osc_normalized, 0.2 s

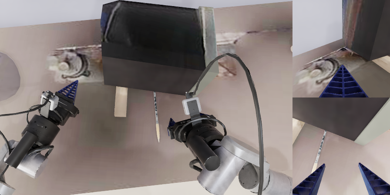R 377 -175 58, 63 14 -76, 18 -98 -4, 78. L 526 161 66, 84 -53 -13, -54 -83 -10, 0. Camera 196 -36 871, 30 -3 -95, -11 -99 0

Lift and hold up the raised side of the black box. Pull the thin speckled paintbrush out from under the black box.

[-0.026, 0.157, 0.038, -0.050, 0.122, -0.113, -0.39, 0.053, -0.094, -0.080, 0.061, 0.047, -0.259, 1.00]
